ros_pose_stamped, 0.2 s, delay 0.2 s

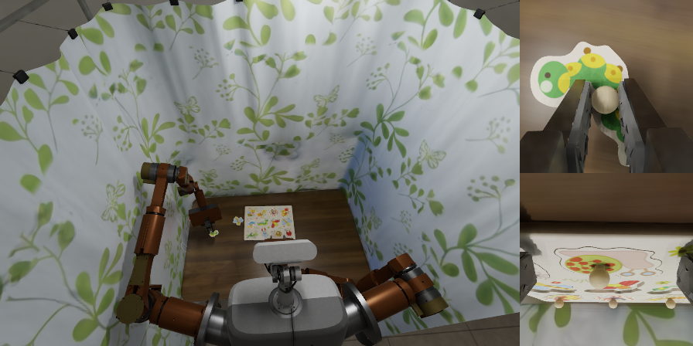R 404 -48 24, 71 -2 -71, 3 100 0, 66. L 433 319 114, -41 -10 -90, -22 97 -1, 11. Camera -125 61 1298, 62 -2 -78, -6 -100 -2
right_pose: {position: {x: 0.4044, y: -0.0475, z: 0.0243}, orientation: {x: 0.016, y: 0.923, z: -0.006, w: 0.384}}
right_gripper: {position: 0.0655}
left_pose: {position: {x: 0.4330, y: 0.3186, z: 0.1139}, orientation: {x: 0.109, y: -0.970, z: 0.029, w: 0.216}}
left_gripper: {position: 0.0110}

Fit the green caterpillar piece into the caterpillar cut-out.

right_pose: {position: {x: 0.4028, y: -0.0479, z: 0.0224}, orientation: {x: 0.020, y: 0.927, z: -0.008, w: 0.376}}
right_gripper: {position: 0.0647}
left_pose: {position: {x: 0.4338, y: 0.3174, z: 0.1205}, orientation: {x: 0.109, y: -0.970, z: 0.030, w: 0.216}}
left_gripper: {position: 0.0000}
